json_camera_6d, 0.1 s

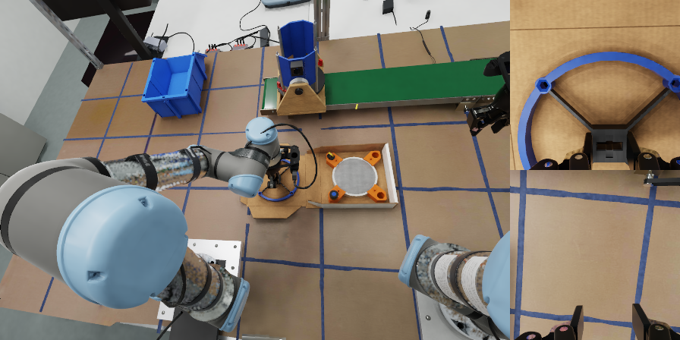R 594 -104 672, 22 41 89, 98 -12 -18, 47. L 74 30 918, 22 41 89, -6 91 -41, 32. Camera 859, -22 -41 -89
{"right": {"position": [0.594, -0.104, 0.672], "rotation": [-0.027, -0.906, 0.423, 0.976, -0.116, -0.185], "gripper": 0.047}, "left": {"position": [0.074, 0.030, 0.918], "rotation": [0.974, -0.036, -0.223, -0.059, 0.912, -0.407], "gripper": 0.032}}

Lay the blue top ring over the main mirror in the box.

{"right": {"position": [0.594, -0.104, 0.672], "rotation": [-0.028, -0.906, 0.422, 0.976, -0.116, -0.185], "gripper": 0.047}, "left": {"position": [0.074, 0.030, 0.918], "rotation": [0.974, -0.033, -0.225, -0.062, 0.912, -0.405], "gripper": 0.000}}
